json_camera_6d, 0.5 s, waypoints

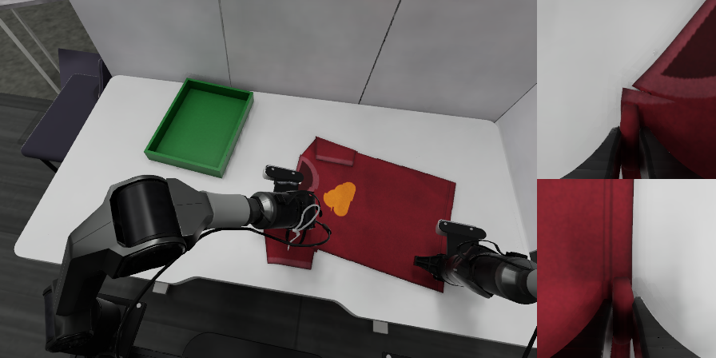R 393 200 676, 28 26 93, 93 18 -33, 12. L 2 77 730, -23 11 97, 96 19 20, 12. Camera 708, 0 -48 -88
{"right": {"position": [0.393, 0.200, 0.676], "rotation": [0.254, -0.949, 0.189, 0.927, 0.182, -0.328], "gripper": 0.012}, "left": {"position": [0.002, 0.077, 0.730], "rotation": [0.164, -0.976, 0.145, 0.960, 0.192, 0.203], "gripper": 0.012}}

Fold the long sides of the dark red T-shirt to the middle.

{"right": {"position": [0.403, 0.175, 0.610], "rotation": [0.264, -0.941, 0.214, 0.924, 0.183, -0.336], "gripper": 0.000}, "left": {"position": [-0.008, 0.048, 0.677], "rotation": [0.166, -0.978, 0.125, 0.976, 0.181, 0.121], "gripper": 0.000}}
